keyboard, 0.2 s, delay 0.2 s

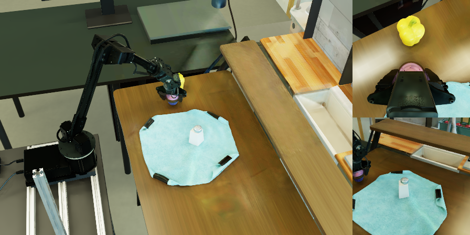R -14 993 1060, 9 91 41, 98 -1 -21, 50. Camera 1030, 0 72 70, 100 0 0

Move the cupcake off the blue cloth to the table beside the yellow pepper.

> d1 r1 w1 x10
